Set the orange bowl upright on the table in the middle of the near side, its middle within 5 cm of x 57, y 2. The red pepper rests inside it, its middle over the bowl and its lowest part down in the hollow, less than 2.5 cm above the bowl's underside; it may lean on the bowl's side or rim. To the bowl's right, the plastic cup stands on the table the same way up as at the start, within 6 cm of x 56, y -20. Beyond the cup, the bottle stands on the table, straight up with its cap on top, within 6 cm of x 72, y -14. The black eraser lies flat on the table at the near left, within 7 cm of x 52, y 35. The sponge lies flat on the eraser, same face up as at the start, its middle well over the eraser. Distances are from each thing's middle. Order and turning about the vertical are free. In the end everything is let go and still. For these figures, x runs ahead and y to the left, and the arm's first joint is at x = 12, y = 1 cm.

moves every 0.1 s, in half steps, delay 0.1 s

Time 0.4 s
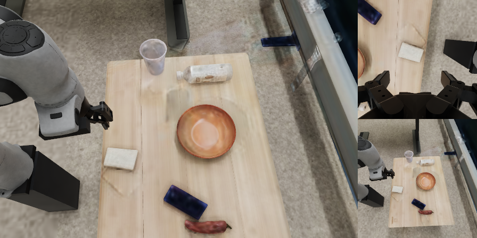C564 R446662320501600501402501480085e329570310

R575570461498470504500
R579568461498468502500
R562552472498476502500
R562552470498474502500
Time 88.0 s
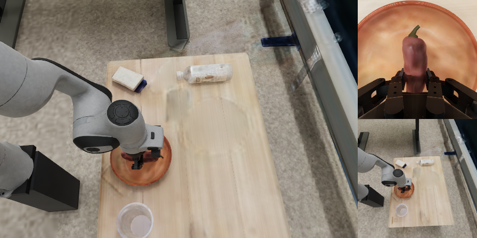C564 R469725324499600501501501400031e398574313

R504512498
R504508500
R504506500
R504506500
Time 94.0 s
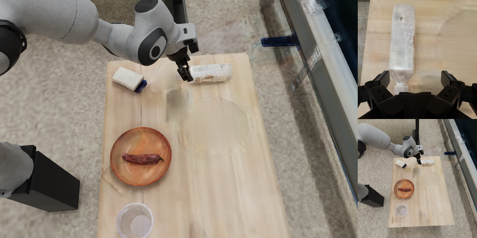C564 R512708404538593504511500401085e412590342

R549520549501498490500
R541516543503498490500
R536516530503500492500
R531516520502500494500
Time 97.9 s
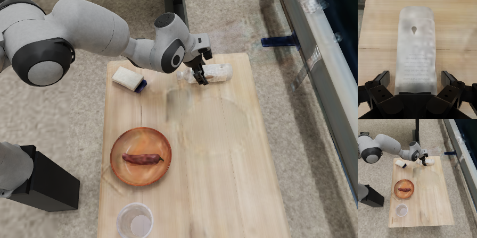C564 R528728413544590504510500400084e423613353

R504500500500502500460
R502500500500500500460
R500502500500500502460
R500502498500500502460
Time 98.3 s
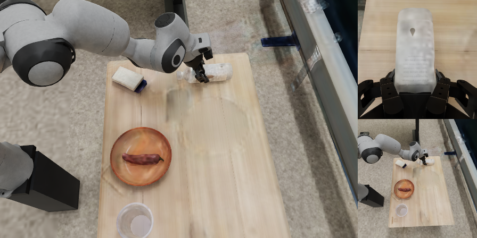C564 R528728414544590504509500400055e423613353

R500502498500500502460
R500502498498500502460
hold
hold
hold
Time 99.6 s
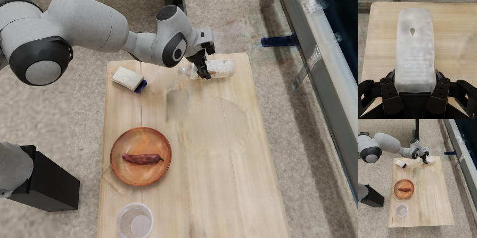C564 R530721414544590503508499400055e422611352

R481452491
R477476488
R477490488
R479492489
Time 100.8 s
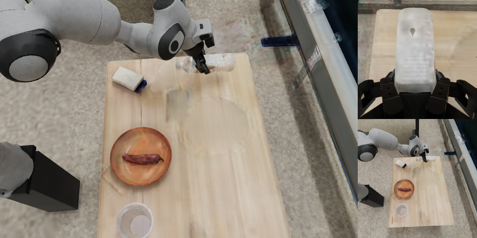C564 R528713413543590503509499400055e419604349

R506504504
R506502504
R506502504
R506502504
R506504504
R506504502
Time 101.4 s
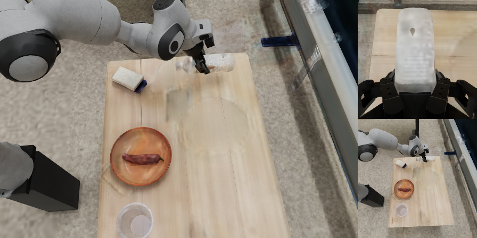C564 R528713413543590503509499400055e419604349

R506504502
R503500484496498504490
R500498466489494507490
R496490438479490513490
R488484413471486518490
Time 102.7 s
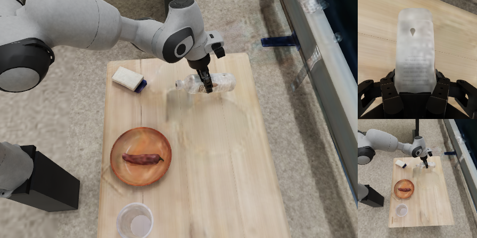C564 R527710387526595483528476407055e420599341

R468468404470484526490
R470470414472486526490
R474466410472486526490
R474464406472484528490
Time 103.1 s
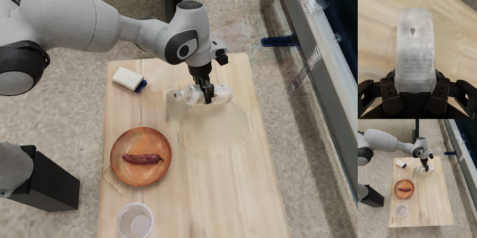C564 R524708374517595472538468413055e420597338

R478466414474486526490
R480464410474486526490
R480462406472486528490
R484464411474486526490
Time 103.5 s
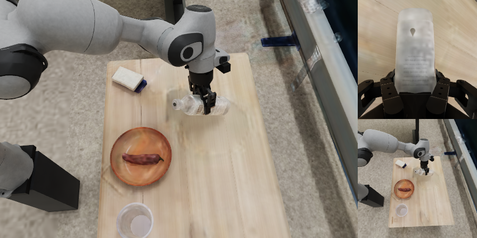C564 R521706362506593463549465420055e420597336

R486462405472486526490
R487462399472484528490
R488464405472486526490
R490464403472486526490
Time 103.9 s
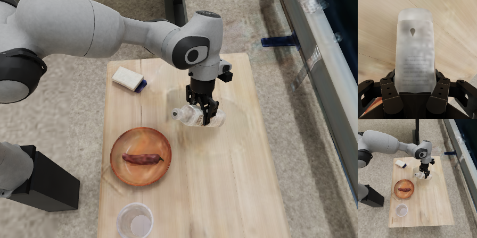C564 R519703350496589455560466428055e421597334

R493464399470484528490
R494466407472486526490
R494468403472486528490
R495470401472486530490
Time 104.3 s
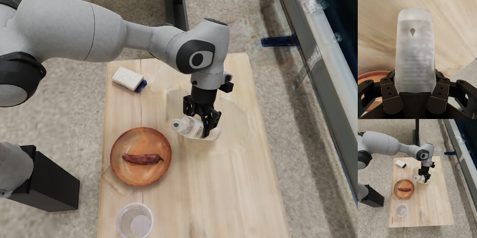C564 R516700337488583446570468436055e422597333

R496470408474488528490
R496470404474488530490
R497468402472488532490
R496468408474490530490
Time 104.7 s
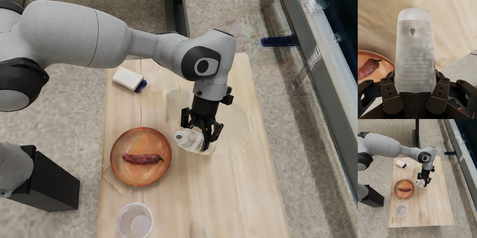C564 R514698324480576437579474444055e423599331

R496470406474490530490
R497470402474490532490
R498472408474492530490
R496476404474492532490
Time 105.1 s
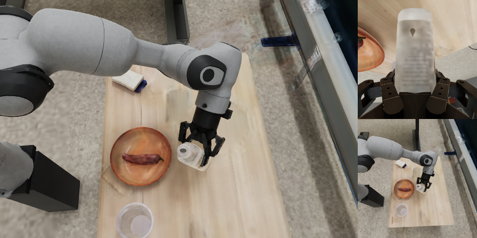C564 R513696311473566430585483451055e426602330

R497480402474492534490
R498482412476492530490
R498496416476494530490
R499504426478494527490
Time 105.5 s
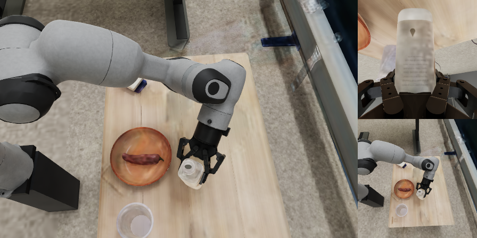C564 R511697297465555424590495456055e429606328

R500506438478496523490
R505512456483496515490
R508512472485498509490
R509508483488500503490
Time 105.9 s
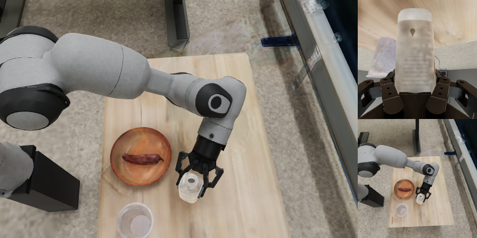C564 R510701291462549421591502458055e431611328

R511502487488500501490
R511498487488500499490
R511490487488500499490
R511490487488500499490
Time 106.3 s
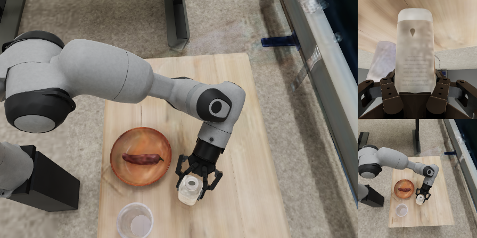C564 R509706290462548421591503458055e433614328

R511492487488500497490
R511494487488500497490
R511496489488500497490
R511492489488500497490
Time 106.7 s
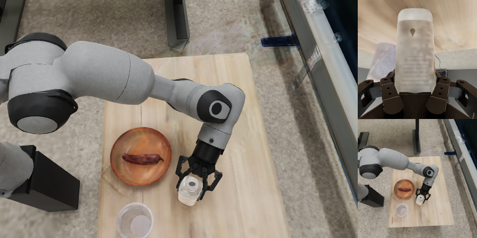C564 R509707290461547421591504458055e433615328

R511490489488500497490
R511490489488500497490
R511490489488500497490
R511490489488500497490
R511490489488500497490
R509490491490500497490
R504490494492500497490
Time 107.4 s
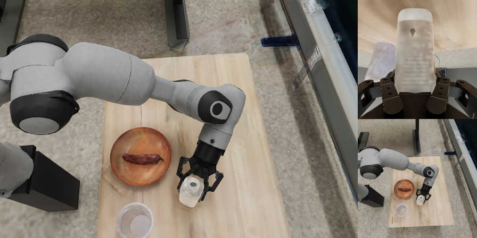C564 R510707289462546420591503458055e434616328

R500490498494500498490
R498490502
R498492504
R498492504
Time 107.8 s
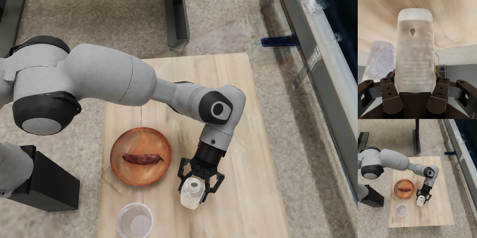C564 R511707288462544418591501458055e434617328

R498494502
R498496498
R496498498
R496498498
hold
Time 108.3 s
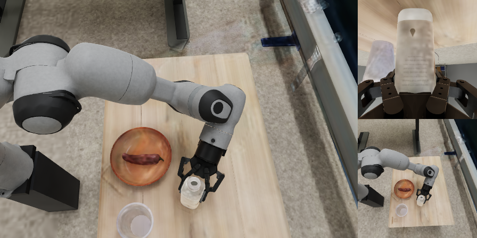C564 R511706289462543418591500458055e434617329

hold
hold
hold
hold
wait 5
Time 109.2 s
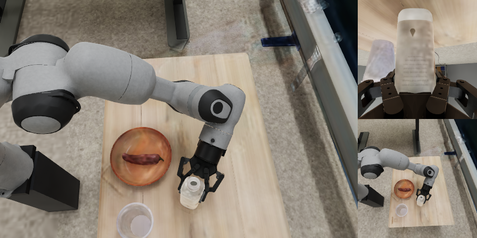C564 R511706289462543418591500458055e434617329

hold
hold
R504504500
R504504502
R504502500502500498530
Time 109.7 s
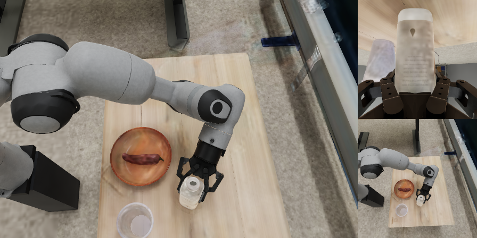C564 R510706288462543418591500458055e434616329

R504502500502500498530
R502502500502500498530
R502502500500500500523
R500502500500502500514
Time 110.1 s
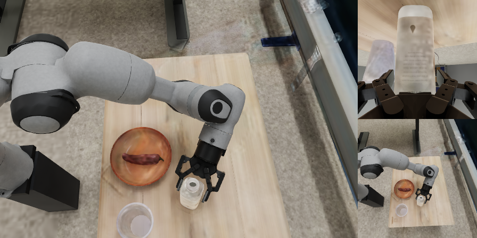C564 R511706289462544418591500458075e434616328

R500502500500502500505
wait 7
R507488518
R514472533
R528444560
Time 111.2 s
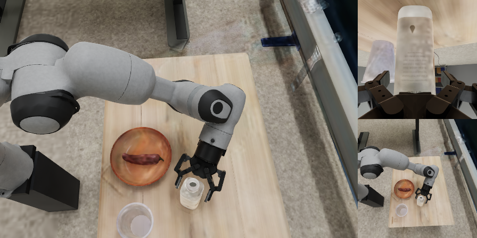C564 R511705289462544419591500458085e434616329

R537422583
R544406593
R546402595500498506500
R537416573500498506500
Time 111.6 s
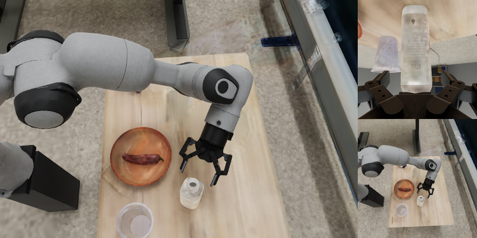C564 R515694300462545419590498457085e433617332

R529434548500498506500
R519466521500498506500
R512486505499498508500
R506498498499498508500
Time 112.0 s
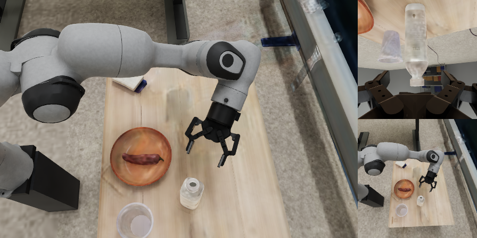C564 R519683308463546419590498457085e433620336

R504502496497498508500
R502502496498498506500
R502498496498498506500
R502496498
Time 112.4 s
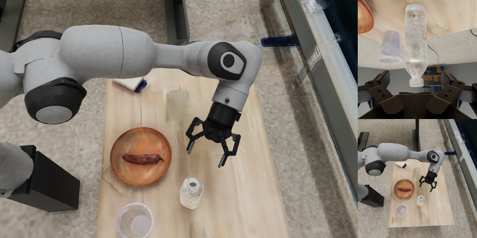C564 R519684308463545419591499457085e434622336

R502496500
R502496504
R502498504
hold
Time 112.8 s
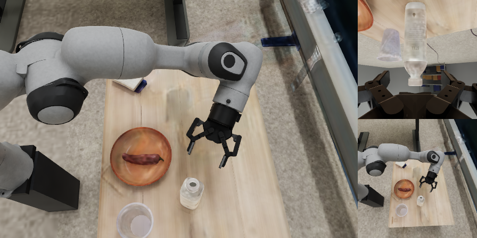C564 R520684307462544419591500458085e434623336

hold
hold
hold
hold
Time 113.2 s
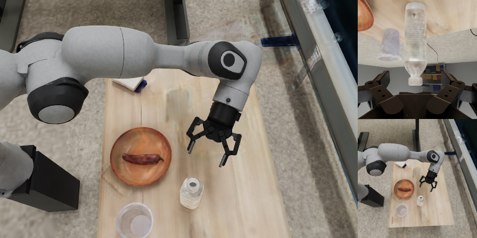C564 R520683308462544418591500458085e434624337

hold
hold
hold
hold
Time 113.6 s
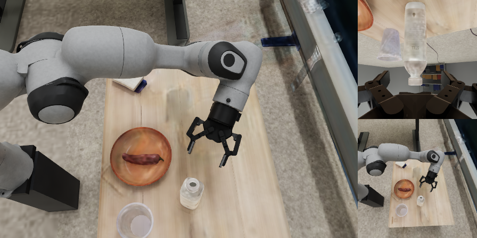C564 R520683308462544418591500458085e434624337

hold
hold
hold
hold
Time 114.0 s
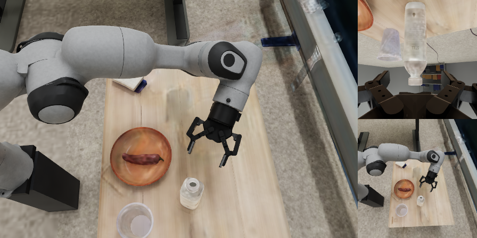C564 R520683308462544418591500458085e434624337

hold
hold
hold
hold
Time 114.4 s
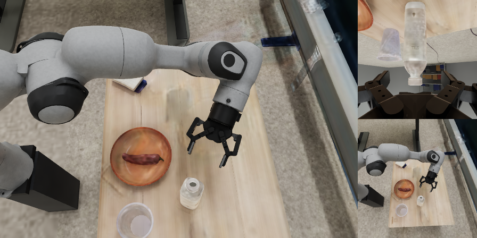C564 R520683307462544418591500458085e434624337

done
